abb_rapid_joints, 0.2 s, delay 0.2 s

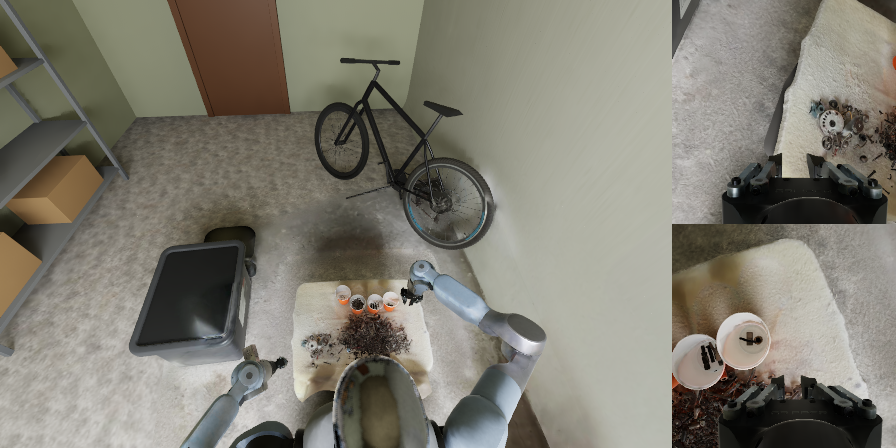R joints 13 42 -57 80 155 -35 70, 544 -274 144, 8 1 -100, -33 -94 -4, 18. L joints 90 -30 -34 -129 -116 31 -51, 328 263 133, 39 -22 -89, 28 -90 34, 28. Camera -48 61 1356, 67 -3 -74, -5 -100 -1
T_ROB_R: MoveAbsJ [13.3,42.2,-56.5,80.3,155.2,-35.3,70.0], vmax, fine, tool0;
T_ROB_R: g_MoveTo 17.9;
T_ROB_L: MoveAbsJ [90.3,-30.5,-34.1,-128.6,-116.3,31.0,-50.8], vmax, fine, tool0;
T_ROB_L: g_MoveTo 27.6;

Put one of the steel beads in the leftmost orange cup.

T_ROB_R: MoveAbsJ [15.5,42.0,-59.7,80.5,156.1,-34.3,68.5], vmax, fine, tool0;
T_ROB_R: g_MoveTo 17.3;
T_ROB_L: MoveAbsJ [56.1,-40.4,-4.9,-121.8,-130.7,20.5,-81.6], vmax, fine, tool0;
T_ROB_L: g_MoveTo 27.2;
